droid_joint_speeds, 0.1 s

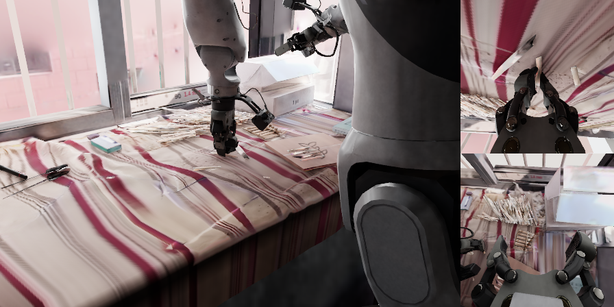R joints -89 -80 94 -127 -76 -3 63, 459 -243 224, 82 13 -56, 14 -99 -3, 121. L joints -6 -91 51 -69 69 -40 -1, 395 54 15, 0 0 -100, -49 87 0, 4. Camera -286 621 397, 69 -60 -40, -65 -76 1

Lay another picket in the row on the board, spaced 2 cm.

[0.00, 0.00, 0.00, 0.00, 0.00, 0.00, 0.00, 0.00, -0.26, 0.10, -0.08, -0.29, -0.11, -0.08, -0.07, 1.00]
